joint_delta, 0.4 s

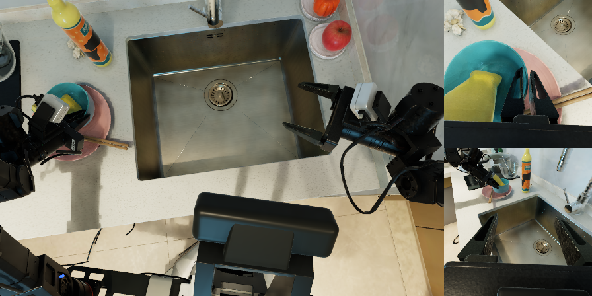R joints 19 95 -50 -47 55 -20, 384 -81 229, 26 96 -13, 96 -27 -6, 74. L joints 25 98 -22 -56 -42 30, 361 378 67, 73 -32 -61, -46 -88 -9, 6. Camera 205 33 716, 18 2 -98, 12 -99 0

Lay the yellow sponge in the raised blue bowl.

R500500500500500500501 L496523503479503498494
